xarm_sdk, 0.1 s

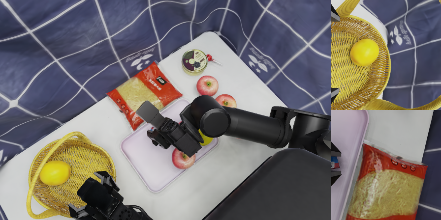R 340 -35 51, 48 14 -86, 28 -96 0, 22. L 299 231 139, 73 40 -55, 34 -92 -21, 93. Camera 168 45 832, 25 -19 -95, -60 -80 0
right.set_servo_cartesian([339.7, -35.4, 50.5, 180.0, -30.3, 16.1])
right.set_gripper_position(178)
left.set_servo_cartesian([299.3, 230.5, 139.2, -159.4, -54.0, 3.7])
left.set_gripper_position(739)

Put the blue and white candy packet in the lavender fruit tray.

right.set_servo_cartesian([331.3, -23.7, 29.9, 180.2, -29.8, 16.2])
right.set_gripper_position(0)
left.set_servo_cartesian([299.2, 224.5, 137.7, -160.1, -53.5, 3.8])
left.set_gripper_position(639)
